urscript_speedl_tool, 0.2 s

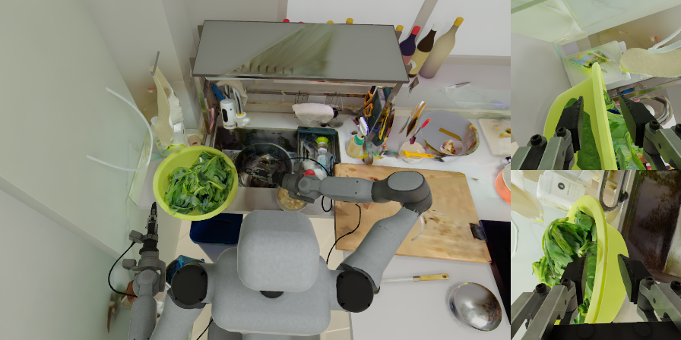R -54 1102 639, -87 31 39, 42 88 22, 35. L -409 1099 474, -6 4 100, 24 -97 5, 37. Camera 1216, -1 86 50, 100 1 0

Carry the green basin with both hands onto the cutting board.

speedl(in_tool([-0.004, 0.010, 0.018, 0.00, 0.09, 0.00]), a=5) # right
rq_move(163) # right
speedl(in_tool([0.000, 0.000, 0.000, 0.00, 0.00, 0.00]), a=5) # left
rq_move(164) # left
